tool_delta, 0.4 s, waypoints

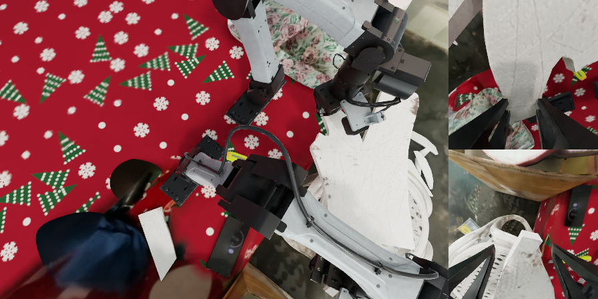R 237 583 -138, -8 98 -16, -92 -1 40, 89. L 263 577 246, 5 99 -10, -90 0 -43, 39. Camera 1110, 0 97 24, 100 0 0

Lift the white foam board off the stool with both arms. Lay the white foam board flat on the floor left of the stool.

R515510468509500502501 L491462499501501490461
